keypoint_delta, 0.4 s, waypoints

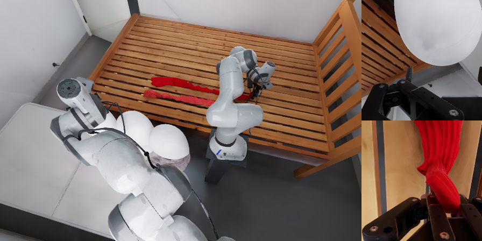R 601 1258 979, -6 100 -7, 21 8 97, 15. L -455 757 529, -30 87 39, -80 0 -61, 87. Camera 1290, 0 86 51, 100 0 0

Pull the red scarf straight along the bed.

R504502500503501514497499486 L500501499503499503496499497
